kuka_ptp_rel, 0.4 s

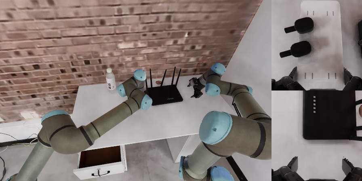R joints 59 -91 106 -120 -72 61, 571 -563 82, 37 14 -92, 93 0 37, 88. L joints 31 -42 40 -96 -77 -237, 597 -143 35, 25 0 -97, 0 -100 0, 85. Camera -117 -16 817, 72 -12 -69, -16 -99 0

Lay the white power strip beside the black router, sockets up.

R: GRIP(87.5)
L: PTP_REL {A1 -0.02, A2 0.01, A3 1.17, A4 -1.17, A5 0.01, A6 -0.03}
L: GRIP(44.5)
